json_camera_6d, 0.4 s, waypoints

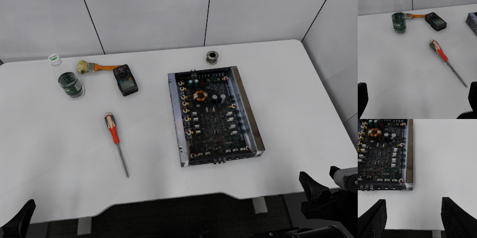R 269 110 452, -9 -39 92, 99 -16 3, 53. L -318 155 418, 5 -49 87, 100 6 -3, 99. Camera 700, 0 -49 -87
{"right": {"position": [0.269, 0.110, 0.452], "rotation": [-0.132, -0.909, -0.396, 0.987, -0.156, 0.029], "gripper": 0.053}, "left": {"position": [-0.318, 0.155, 0.418], "rotation": [0.043, -0.872, -0.488, 0.998, 0.064, -0.027], "gripper": 0.099}}

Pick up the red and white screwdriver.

{"right": {"position": [0.133, 0.036, 0.513], "rotation": [-0.255, -0.965, -0.062, 0.933, -0.262, 0.248], "gripper": 0.040}, "left": {"position": [-0.318, 0.155, 0.418], "rotation": [0.043, -0.872, -0.488, 0.998, 0.064, -0.027], "gripper": 0.099}}
